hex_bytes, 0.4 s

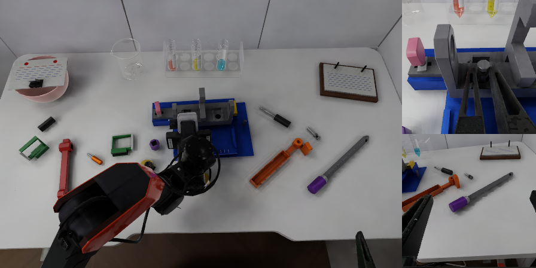R 346 549 65, 0 5 100, 100 4 0, 94. L -34 625 362, -8 19 98, 100 0 8, 11. Camera 696, 0 89 46, 100 0 0

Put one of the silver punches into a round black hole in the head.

8008008008008008000177F67F6802800800800FFF
